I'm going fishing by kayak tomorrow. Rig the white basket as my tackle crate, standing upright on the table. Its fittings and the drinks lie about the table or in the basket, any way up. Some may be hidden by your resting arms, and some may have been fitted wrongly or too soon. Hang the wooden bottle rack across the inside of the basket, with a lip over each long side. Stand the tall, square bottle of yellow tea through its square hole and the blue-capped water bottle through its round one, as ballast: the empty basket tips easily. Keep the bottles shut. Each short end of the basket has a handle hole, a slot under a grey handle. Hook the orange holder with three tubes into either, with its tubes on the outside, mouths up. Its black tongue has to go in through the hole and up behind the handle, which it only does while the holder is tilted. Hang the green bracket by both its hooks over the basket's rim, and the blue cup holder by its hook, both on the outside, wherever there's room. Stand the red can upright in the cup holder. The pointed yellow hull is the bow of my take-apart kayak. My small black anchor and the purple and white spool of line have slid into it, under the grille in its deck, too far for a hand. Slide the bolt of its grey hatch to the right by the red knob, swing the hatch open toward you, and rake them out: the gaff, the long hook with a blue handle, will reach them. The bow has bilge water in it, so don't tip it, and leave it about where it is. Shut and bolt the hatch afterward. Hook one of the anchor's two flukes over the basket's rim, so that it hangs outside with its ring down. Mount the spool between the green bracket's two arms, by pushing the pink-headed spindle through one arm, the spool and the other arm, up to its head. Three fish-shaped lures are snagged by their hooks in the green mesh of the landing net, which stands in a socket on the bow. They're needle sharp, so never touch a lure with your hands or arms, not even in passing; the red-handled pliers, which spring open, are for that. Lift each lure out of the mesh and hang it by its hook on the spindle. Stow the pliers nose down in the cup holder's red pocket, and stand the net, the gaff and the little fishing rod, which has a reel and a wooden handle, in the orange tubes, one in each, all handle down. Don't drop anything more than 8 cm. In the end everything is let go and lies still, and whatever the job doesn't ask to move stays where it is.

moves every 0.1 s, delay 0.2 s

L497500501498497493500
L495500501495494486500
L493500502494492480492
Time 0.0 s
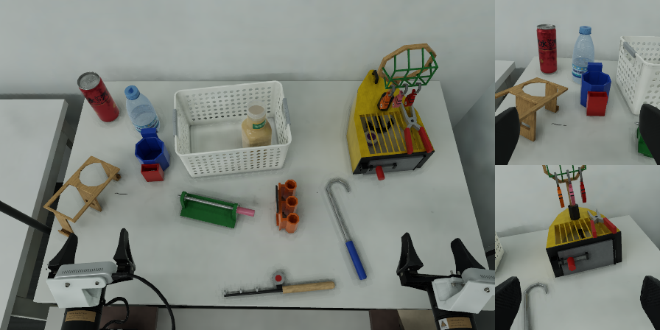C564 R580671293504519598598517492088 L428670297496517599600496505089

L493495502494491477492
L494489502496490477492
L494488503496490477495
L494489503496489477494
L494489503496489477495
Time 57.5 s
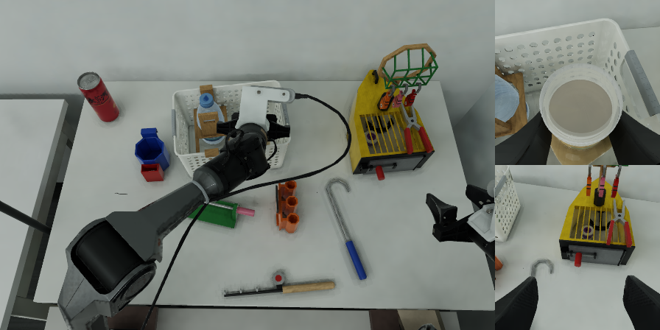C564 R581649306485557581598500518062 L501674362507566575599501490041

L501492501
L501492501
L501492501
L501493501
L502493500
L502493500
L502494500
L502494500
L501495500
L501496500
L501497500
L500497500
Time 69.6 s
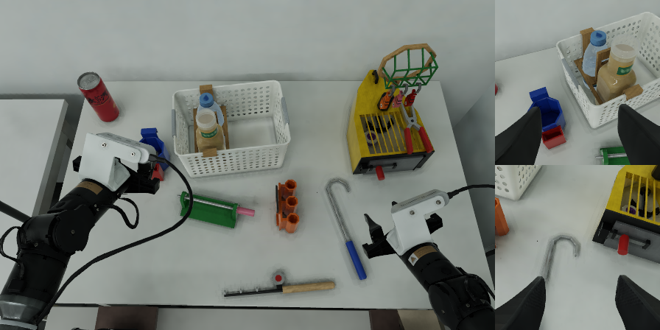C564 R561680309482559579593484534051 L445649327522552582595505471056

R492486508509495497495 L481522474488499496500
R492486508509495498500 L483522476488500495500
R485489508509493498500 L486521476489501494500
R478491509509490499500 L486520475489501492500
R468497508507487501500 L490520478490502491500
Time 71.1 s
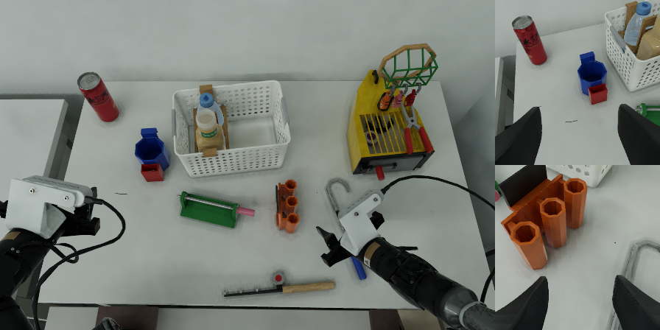C564 R539695309459566563581495558047 L426646310511555583597511480056

R474491497505488505500 L507509500496503493500
R476489498505489505500 L505505500498502496500
R478488499505490505500 L503502500
R478487499506490505500
R479487498506490505500
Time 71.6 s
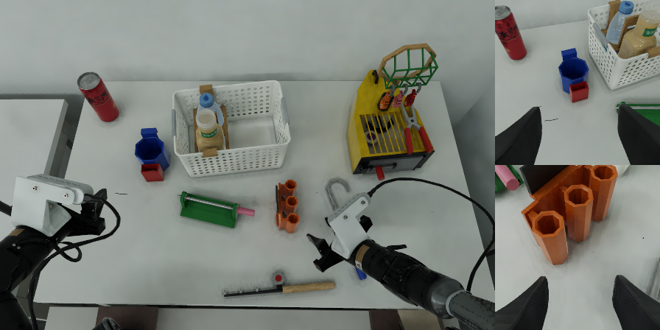C564 R534700306454569556577500563047 L429649310519557580597500476056

R479487498506490504500
R480487499506491504500
R482485500506492504500
R484483501507492505500
R485482502507493505500
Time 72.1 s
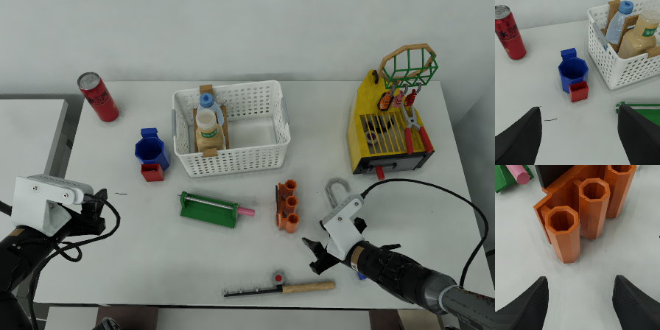C564 R531702305452570553575502566047 L429649310519557580597500476056

R485483501507493505500
R485483501507492504500
R488485501506494503500
R492488501505496503500
R496493500503498502500
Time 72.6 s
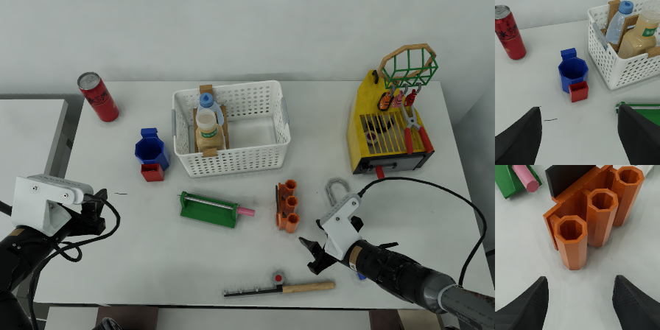C564 R529700305449567553573501568046 L429649310519557580597500476056

R498497500
hold
hold
hold
R495506505
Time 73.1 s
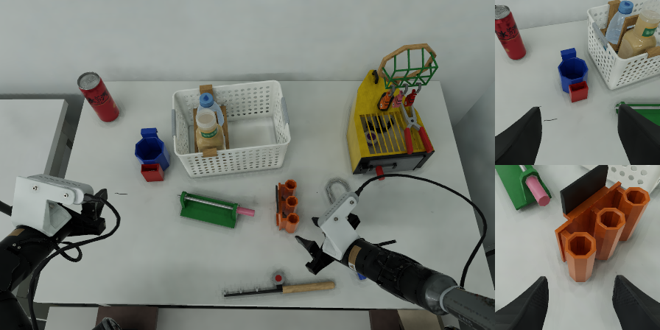C564 R527698306446564554571500571046 L429649310519557580597500476056

R490511510
R491510510
R491509511
R490510510
R490510510
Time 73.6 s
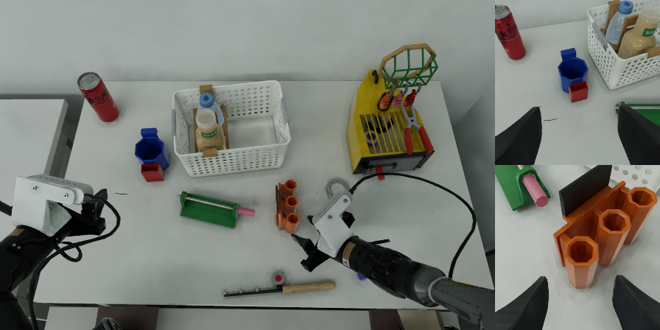C564 R525700308446565554571500571046 L429649310519557580597500476056

R492506508
R494505507
R494505507
R494505507
R494504507
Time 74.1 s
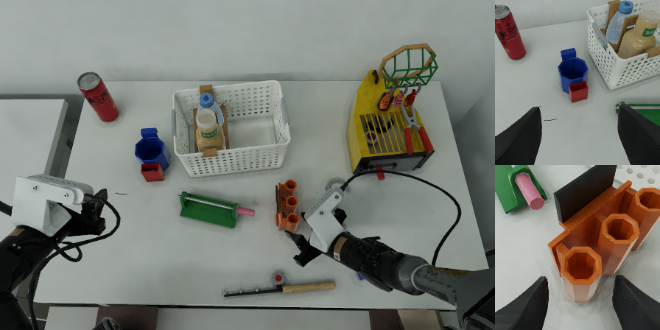C564 R522704311446565554571500571046 L429649310519557580597500476056

R493504506
R494504506
R496502504
R497500503
R498499502501500501468
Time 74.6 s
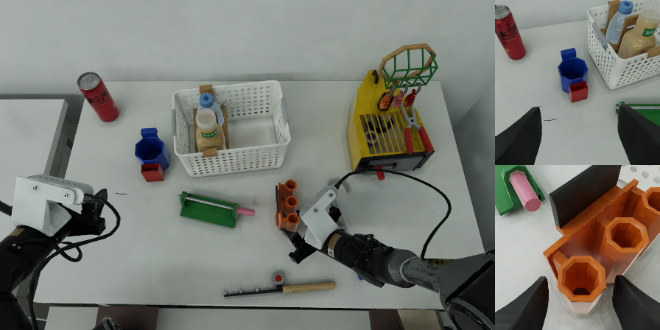C564 R520706313446565554571500571046 L429649310519557580597500476056

R498499502501500501468
R499498502501500501482
R499499501501500501490
R499499501501500500490
R499499501501500500490
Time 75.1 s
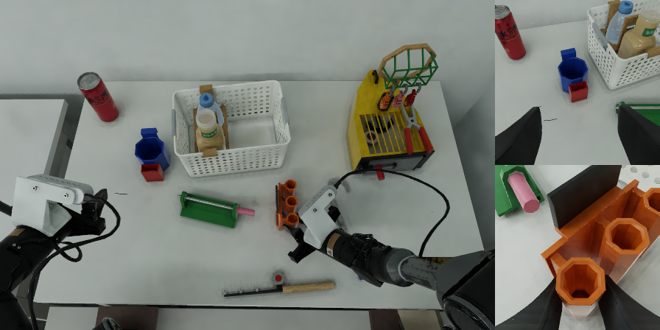C564 R520706313446565554571500571025 L429649310519557580597500476056

hold
hold
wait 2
R500487501
R501476501
R505467505503501498490
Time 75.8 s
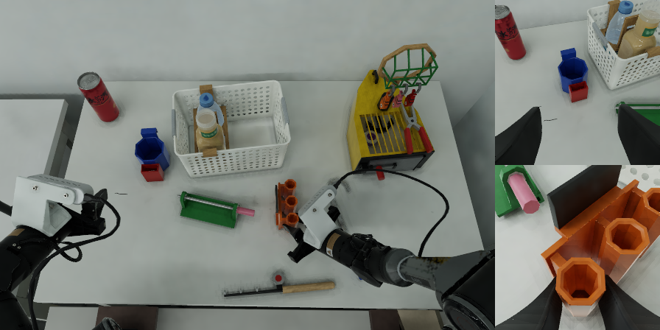C564 R520706313446565554571500570025 L429649310519557580597500476056

R509463508505501495490
R519461510509501492490
R528460511512503490490
R538456507515503488490
R545453505517504486490
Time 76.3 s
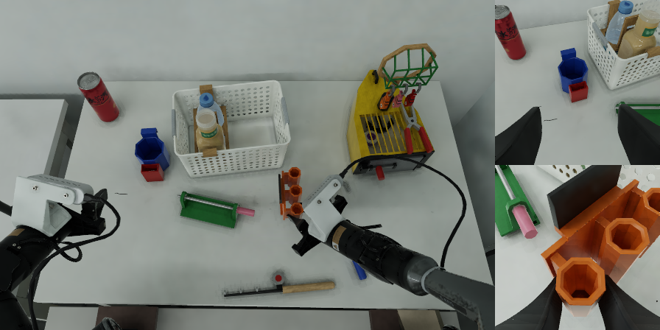C564 R524691315450562560570489570025 L429649310519557580597500476056

R550452501516505485490
R553455498515506484490
R551460499512506482490
R549461503511506479490
R536467516505504478490
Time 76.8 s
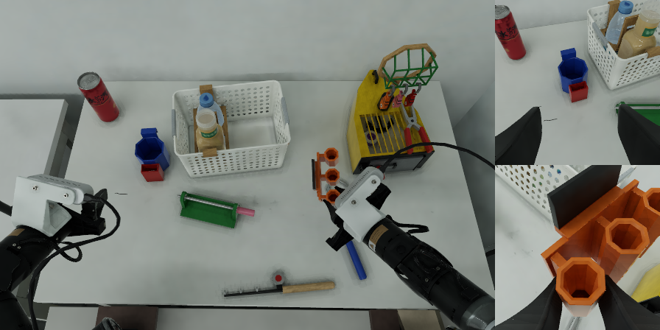C564 R540673316463555575569463562025 L429649310519557580597500476056

R526473526500504479490
R512486535495502483490
R503498541491502486490
R498506542490501488490
R495512541490501490490
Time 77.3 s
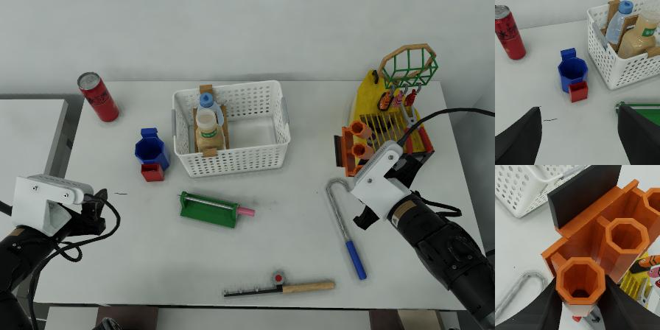C564 R551660324480558579559443557025 L429649310519557580597500476056

R494516540491501491490
R493518539491501492490
R498513525493501495490
R498514523494501495490
R497518525494501495490
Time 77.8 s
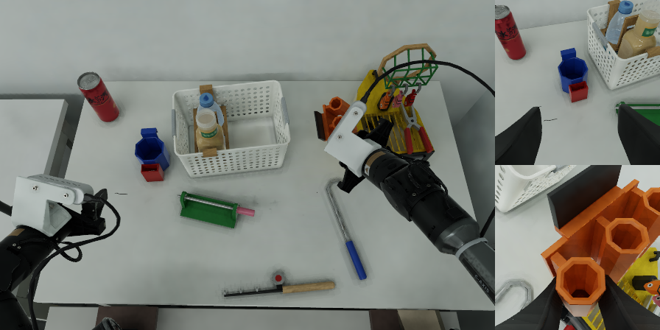C564 R546666341486570570552445565025 L429649310519557580597500476056

R495522530493501495490
R499514520495501496490
R500515518495501496490
R499518520495502496490
R498521523494502496490
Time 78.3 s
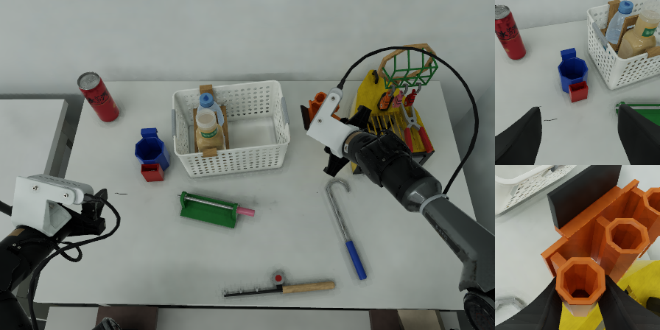C564 R542676352489577563549449571025 L429649310519557580597500476056

R501513515496502497490
R502510510496501497490
R503507509497501497490
R503506509497501497490
R504504507498502497490
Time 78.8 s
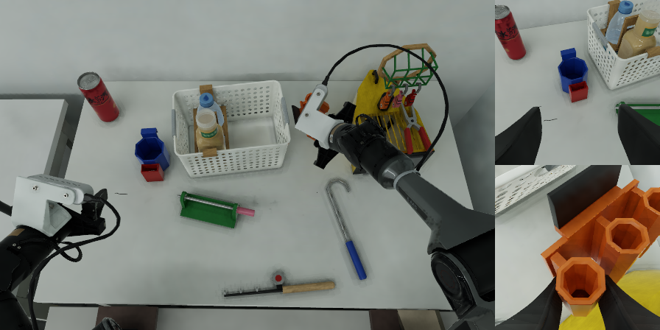C564 R539686359491581558547452574025 L429649310519557580597500476056

R505500505498502498490
R505497503
R505496502
R505496502499502498490
R505496502
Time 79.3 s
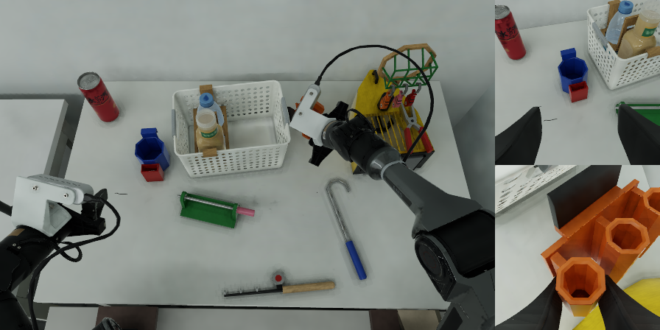C564 R538692362493583555546454576025 L429649310519557580597500476056

R505494503
R505493501
R506490500
R506487500
R506486500
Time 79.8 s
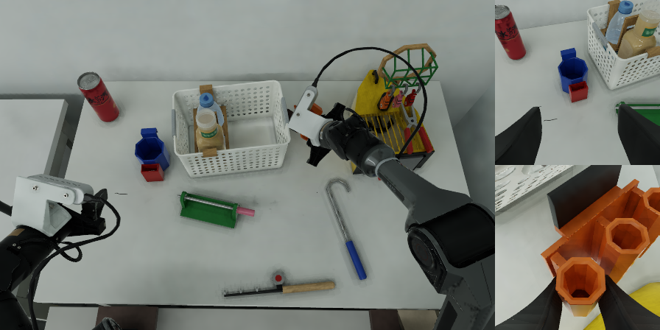C564 R538695363493584554546455577025 L429649310519557580597500476056

R506486500
R506486499
R506487499
R504489499
R503493500
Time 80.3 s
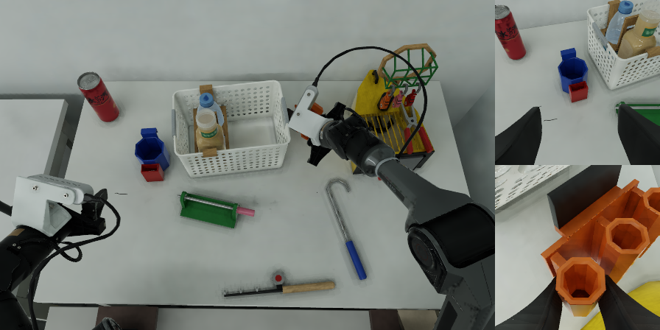C564 R538694363494584554546454576025 L429649310519557580597500476056

R502498500
R502500500
hold
hold
hold
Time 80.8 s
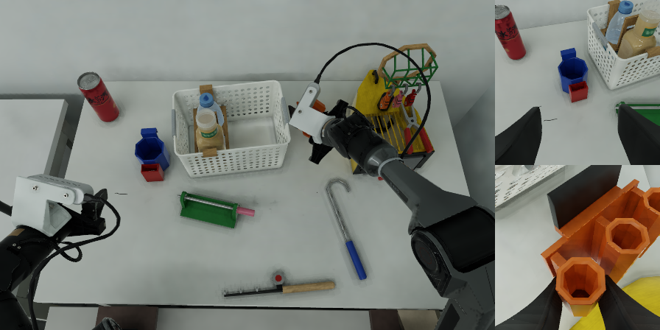C564 R539692363495584555547454575025 L429649310519557580597500476056

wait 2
R495499498499499500490
R491499497
R487499497
R483499497
R483499497
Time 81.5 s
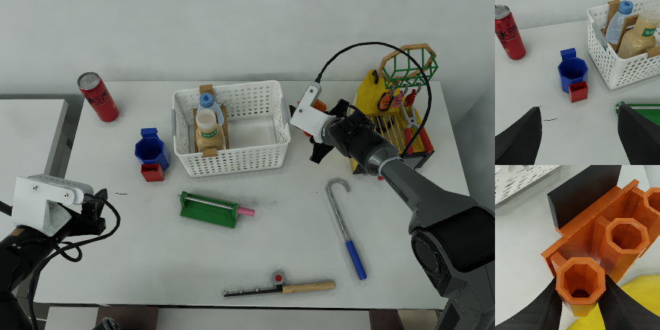C564 R539691363495584554547454575025 L429649310519557580597500476056

R486499497
R488500497
R487498498498499500490
R485496498
R484495498
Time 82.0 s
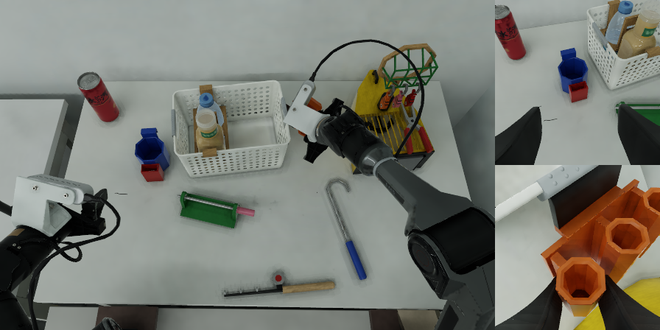C564 R536689363496584554547454575025 L429649310519557580597500476056

R482494498500498503490
R479493498501498503490
R480494498501497503490
R480495499502497503490
R481496499502497503490
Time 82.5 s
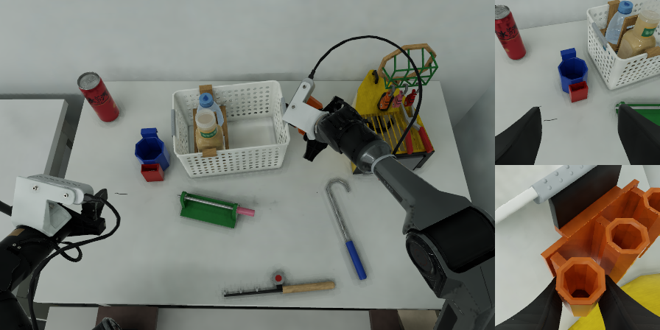C564 R536688362498585552548455576025 L429649310519557580597500476056

R482497499502497503490
R482497499502497503490
R482497499502497503490
R484497499502497503490
R488497500501498502490
R493498501
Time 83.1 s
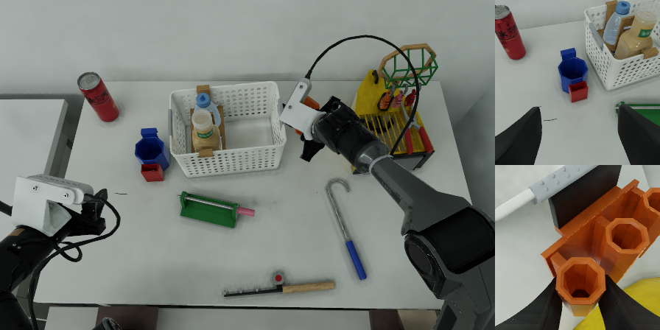C564 R533688362496585553548455576025 L429649310519557580597500476056

R498499501
hold
R502501500
R502501500
R502501500
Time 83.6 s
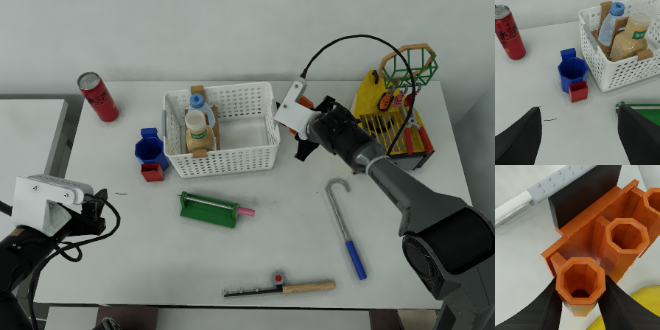C564 R530687362494584553548456576025 L429649310519557580597500476056

R501501500
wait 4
R504502500
R508504499500501498490
R508506499
R508508499
R509511499
R509514498
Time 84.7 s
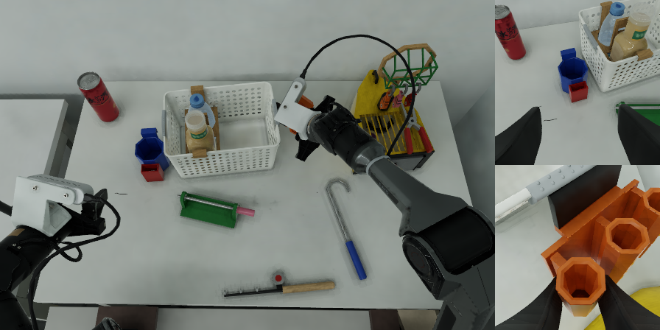C564 R531687363494584554546455576025 L429649310519557580597500476056

R508514498499503499490
R507512498499503499490
R504510498498503499490
R501508497498503499490
R499507497498503499490
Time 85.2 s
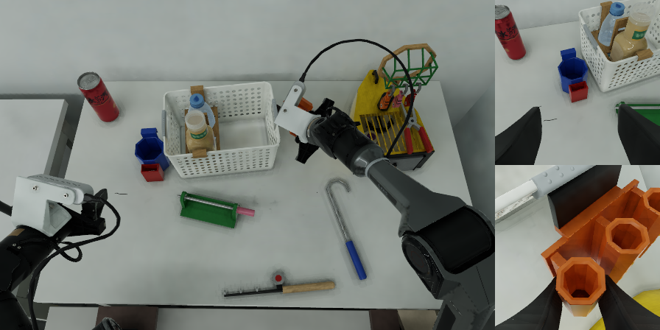C564 R531689363494583555546454576025 L429649310519557580597500476056

R496505497498503499490
R498504497499502499490
R503501498499504499490
R506501499498504499490
R506501499498505499490
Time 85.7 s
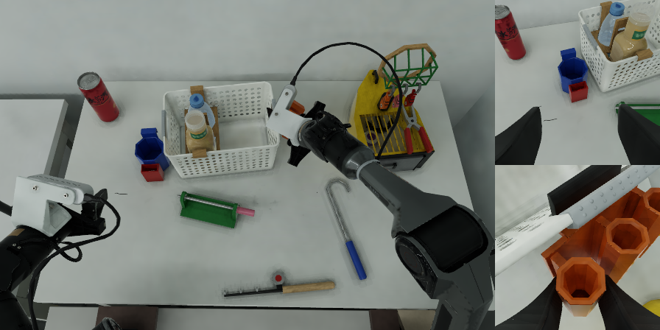C564 R526691362492583555545454577025 L429649310519557580597500476056

R506501499498505499490
R508503498497505499490
R509504498497504498490
R510504498498504498490
R510504498498504498490
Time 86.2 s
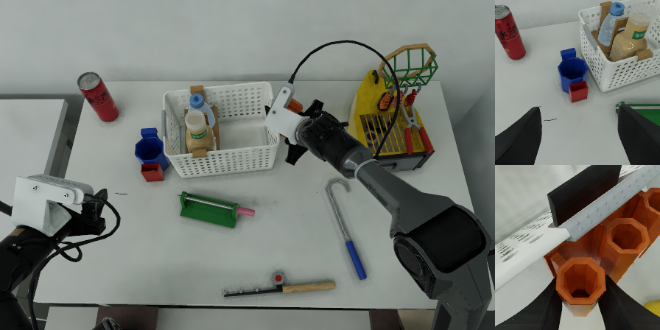C564 R525689362492583555545454576025 L429649310519557580597500476056

R510504498498504498490
R510504498498504498490
R510504498498504499490
R508504499498503499490
R506503499
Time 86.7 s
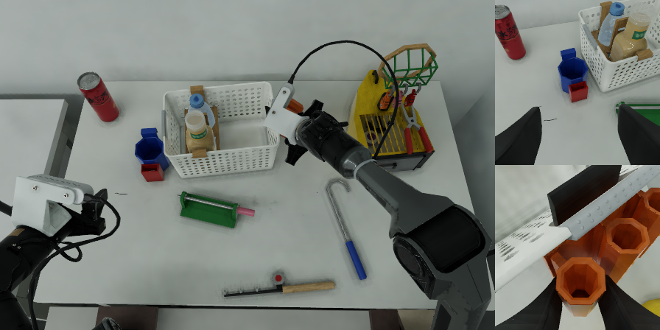C564 R525689362494583555546454576025 L429649310519557580597500476056

R505502499
R504502500
R503501501
R502501501
hold
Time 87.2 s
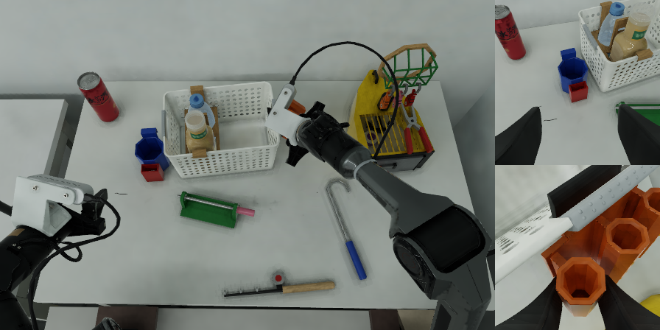C564 R526690361495584554547454576025 L429649310519557580597500476056

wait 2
R499498500
R498496499
R497495499
R495493500
R493491501
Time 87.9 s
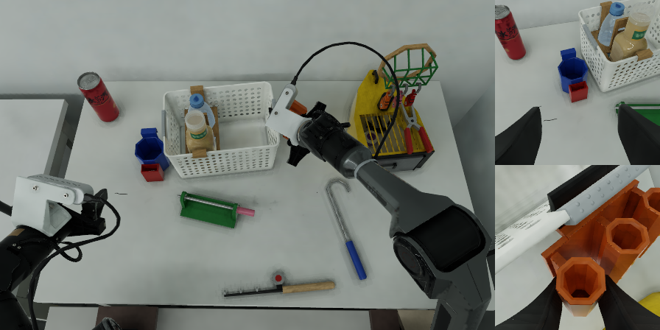C564 R527691361496585553547455576025 L429649310519557580597500476056

R491489501501499502490
R490489500
R490490499501499503490
R490490499501499503490
R491491500
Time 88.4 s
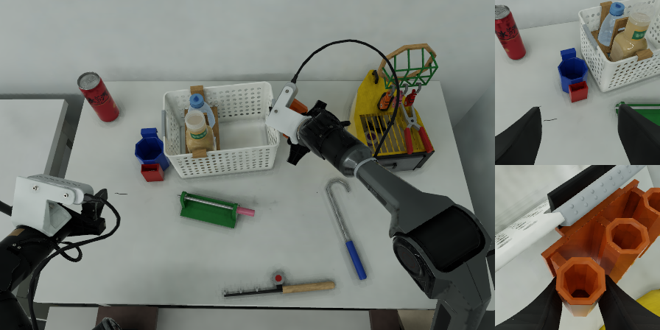C564 R527689361496585553548455576025 L429649310519557580597500476056

R492492500
R492492500
R493493500
R493493500
R494494500
